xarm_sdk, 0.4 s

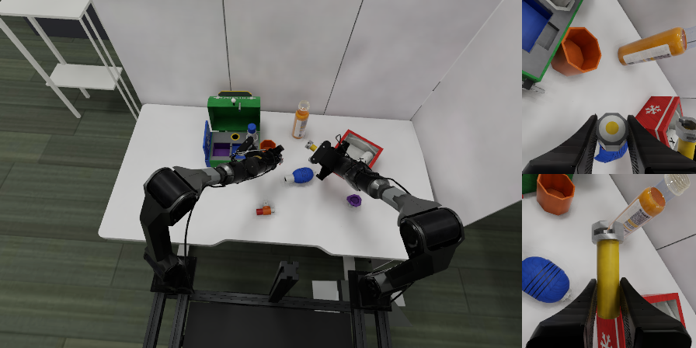R 401 -143 145, 70 30 -65, 69 -53 49, 21. L 389 18 121, 64 -42 -64, 33 -60 73, 27. Camera -136 40 961, 48 2 -88, 8 -100 2
right.set_servo_cartesian([401.2, -143.1, 145.3, 142.9, -35.3, 76.2])
right.set_gripper_position(180)
left.set_servo_cartesian([388.6, 17.6, 121.3, 131.5, -14.3, 44.6])
left.set_gripper_position(228)

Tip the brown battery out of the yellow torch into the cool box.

right.set_servo_cartesian([413.7, -254.0, 135.3, 146.5, -27.1, 50.7])
right.set_gripper_position(0)
left.set_servo_cartesian([341.7, 67.2, 78.4, 153.5, -45.8, 29.0])
left.set_gripper_position(0)
